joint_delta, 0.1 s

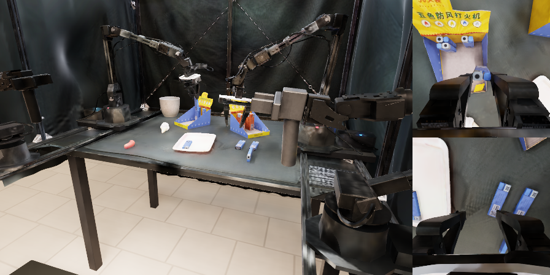R joints 9 -6 36 0 51 83, -56 -158 91, -3 13 -99, 28 -95 -13, 45. L joints 18 -2 21 14 51 -46, 154 99 156, 27 -26 -93, -58 -81 6, 24. Camera -979 -378 350, 89 33 -32, 35 -94 0

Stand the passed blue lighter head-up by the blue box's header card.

R509519517502522563501 L532541485513506474476
